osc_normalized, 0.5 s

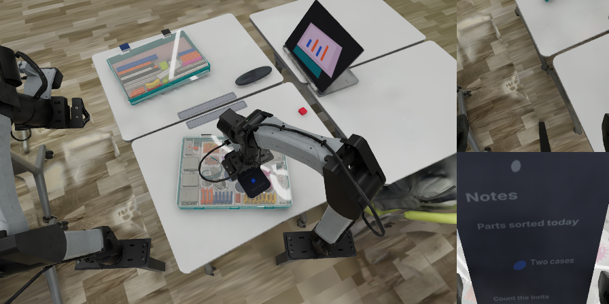R 228 -97 78, 0 0 -100, 47 -88 0, 98. L 283 357 305, 47 0 -88, 1 -100 0, 98. Camera -95 -18 830, 45 -3 -89, -5 -100 1

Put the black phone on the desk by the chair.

[0.001, -0.002, -0.012, -0.003, 0.009, -0.001, -0.90, 0.000, 0.000, 0.000, 0.000, 0.000, 0.000, -1.00]
